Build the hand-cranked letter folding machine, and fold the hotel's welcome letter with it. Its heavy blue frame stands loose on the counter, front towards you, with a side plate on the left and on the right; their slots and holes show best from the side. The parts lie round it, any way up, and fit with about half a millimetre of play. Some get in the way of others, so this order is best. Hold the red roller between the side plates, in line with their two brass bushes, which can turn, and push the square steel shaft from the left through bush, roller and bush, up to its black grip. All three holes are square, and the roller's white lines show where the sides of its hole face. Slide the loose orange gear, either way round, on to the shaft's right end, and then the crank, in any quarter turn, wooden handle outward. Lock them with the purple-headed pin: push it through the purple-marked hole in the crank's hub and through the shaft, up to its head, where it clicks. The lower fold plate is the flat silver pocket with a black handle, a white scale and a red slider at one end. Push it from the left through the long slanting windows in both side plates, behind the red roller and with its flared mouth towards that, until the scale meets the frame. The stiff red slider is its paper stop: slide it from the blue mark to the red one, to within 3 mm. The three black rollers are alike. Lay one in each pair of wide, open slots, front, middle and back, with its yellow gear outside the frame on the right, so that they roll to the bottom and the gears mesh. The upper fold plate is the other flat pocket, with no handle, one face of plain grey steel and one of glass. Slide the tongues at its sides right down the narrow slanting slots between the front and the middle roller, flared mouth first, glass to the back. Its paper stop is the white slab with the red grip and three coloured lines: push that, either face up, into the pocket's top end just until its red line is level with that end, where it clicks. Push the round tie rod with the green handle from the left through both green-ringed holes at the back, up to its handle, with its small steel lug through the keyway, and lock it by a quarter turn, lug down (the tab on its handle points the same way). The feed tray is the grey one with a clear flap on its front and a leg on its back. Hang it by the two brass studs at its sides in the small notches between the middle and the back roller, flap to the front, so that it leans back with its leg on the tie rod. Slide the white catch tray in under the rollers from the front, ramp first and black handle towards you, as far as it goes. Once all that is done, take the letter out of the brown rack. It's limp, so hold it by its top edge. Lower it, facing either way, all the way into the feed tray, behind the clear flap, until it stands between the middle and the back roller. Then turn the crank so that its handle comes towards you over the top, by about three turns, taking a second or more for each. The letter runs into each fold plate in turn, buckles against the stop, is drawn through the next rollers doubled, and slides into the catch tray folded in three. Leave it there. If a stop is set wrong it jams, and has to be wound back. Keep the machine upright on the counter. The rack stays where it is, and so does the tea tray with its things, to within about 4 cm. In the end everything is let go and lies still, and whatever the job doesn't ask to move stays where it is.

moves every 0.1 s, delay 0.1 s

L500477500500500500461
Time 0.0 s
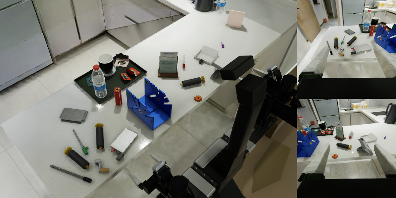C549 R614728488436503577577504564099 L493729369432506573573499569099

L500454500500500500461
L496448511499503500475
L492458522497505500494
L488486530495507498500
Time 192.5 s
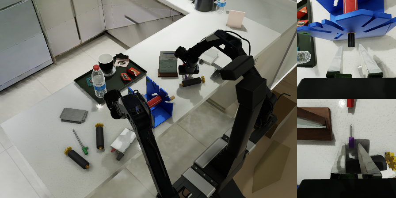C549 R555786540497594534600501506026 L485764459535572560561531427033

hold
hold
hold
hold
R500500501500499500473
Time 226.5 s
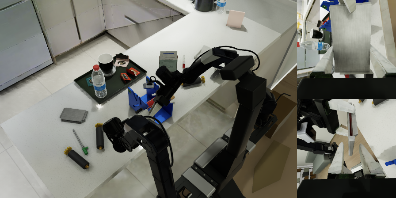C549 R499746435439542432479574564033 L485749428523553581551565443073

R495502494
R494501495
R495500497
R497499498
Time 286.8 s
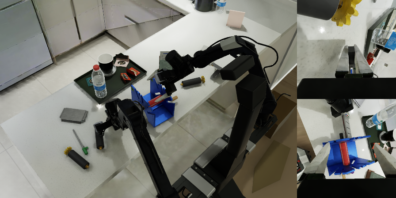C549 R503736468426567500462457582098 L450782465461567563461426554012

L511500504
L513500506
L514500508
L516500509501503499490
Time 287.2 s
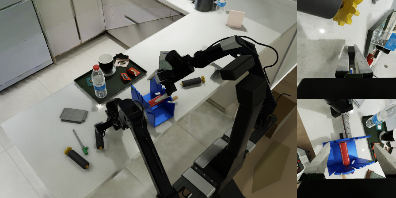C549 R503736468426567500462457582098 L450782464459567562460426554012

L518500511501503499490
L518500511501503499490
L517500511501504499490
L517499511502505499490
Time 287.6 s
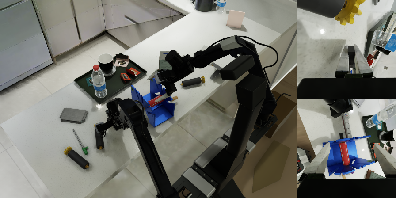C549 R503736468426567500462457582098 L451782464458567561459426554012

L517499511502505499490
L517499511502505499490
L517499512502505499490
L516499511501504499490
L516499511501504499490
L516499511502505499490
L516499511502505499490
L516499511502505499490
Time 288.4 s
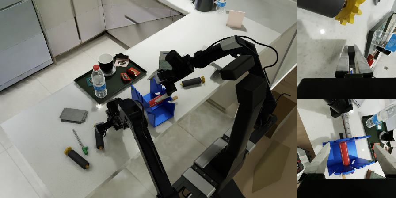C549 R503736468426567500462457582098 L451782464458568561459426554012

L516499511502505499490
L516499511502505499490
L516499511502505499490
L512500509502505499490
L508500507502505500490
L508500508502505499490
L506501506502504499490
L504501504501504499490
L502501503501503500490
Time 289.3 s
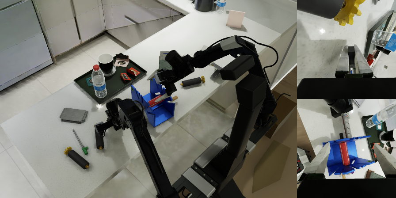C549 R503736468426567500462457582098 L450783465459567562460426554012

L500501502
L498502500
L496502498
L496502498
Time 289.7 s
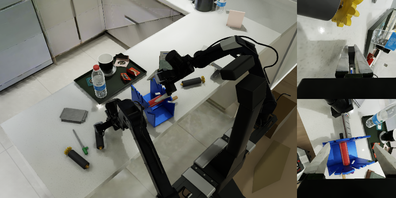C549 R503736468426567500462457582098 L450783465461566564462425554012

L496502497
L496502497
L496502497
L496502497
L496502497
L497502497
L497502498
L498501498
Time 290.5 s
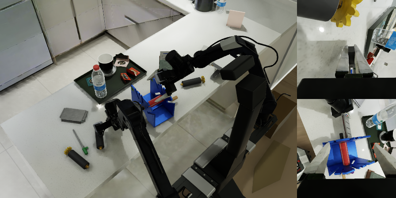C549 R503736468426567500462457582098 L450783465462566564462425554012

L498501498
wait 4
L502500501
L503500503
L505500504
L507500505
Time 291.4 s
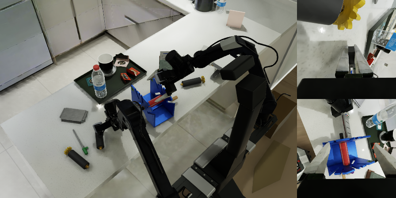C549 R503736468426567500462457582098 L449783465461566564461425554012

L509500505
L509499504
L511499505
L513499506
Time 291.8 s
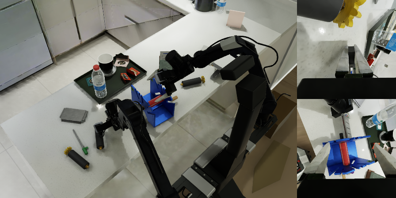C549 R503736468426567500462457582098 L450783465460567563461425554012

L514499507
L516499509501503499490
L517499511501503499490
L519499512501504499490
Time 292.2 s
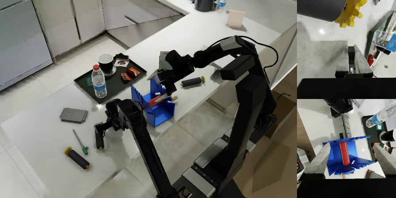C549 R503736468426567500462457582098 L450783464459567562460426554012

L519499512501504498490
L519499513501504499490
L518498513501505499490
L519498513502505499490
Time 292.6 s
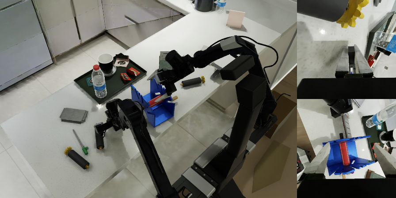C549 R503736468426567500462457582098 L450784464458567561460426554012

L519498513502505499490
L519498513502505499490
L519498513502505499490
L519498513502505499490
L519498513502505499490
L519498513502505499490
L519498513502505499490
L519498513502505499490
L519498513502505499490
L500500500500500500490
hold
L502500501
L502500502
L500499501501503499490
L497498500502505499490
L497497500502503499490
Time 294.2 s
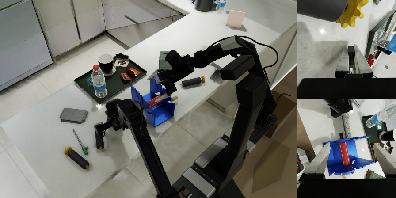C549 R503736468426567500462457582098 L450783465461567563461426555012

L497498499
hold
L501498501
L501498501
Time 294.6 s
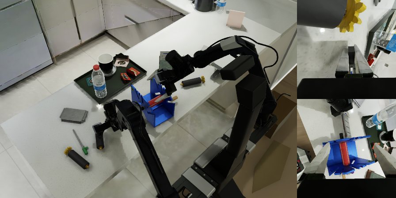C549 R503736468426567500462457582098 L449783464461567563461426555012

L501498501
L501498501
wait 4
R497505501496506500500
R494510503492513500500
